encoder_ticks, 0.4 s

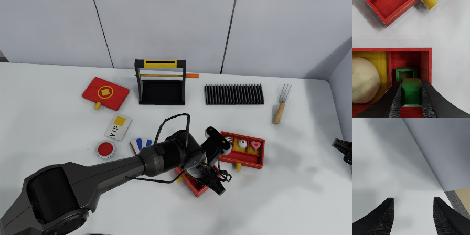R joints -29 78 -51 0 35 -1, 296 -474 171, 44 -24 -86, -49 -87 0, 40. L joints -56 124 -94 -3 48 -3, 269 -105 78, 11 -27 -96, -76 -64 10, 20. Camera 11 -37 827, 50 2 -87, 5 -100 0
1713,2935,1471,2049,2450,2035,40,1413,3458,974,2014,2595,2017,20

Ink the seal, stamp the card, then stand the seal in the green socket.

1713,2935,1471,2049,2450,2035,41,1417,3470,982,2015,2579,2016,0
